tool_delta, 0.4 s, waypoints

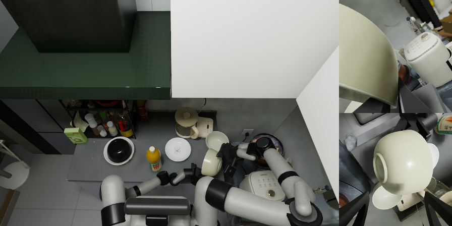R 249 962 383, -34 94 11, -84 -35 41, 69. L 195 1132 368, 100 5 3, -1 64 -77, 8. Camera 1290, -1 83 56, 100 2 0

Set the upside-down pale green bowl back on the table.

R500500500500500500501 L516498496502522470492
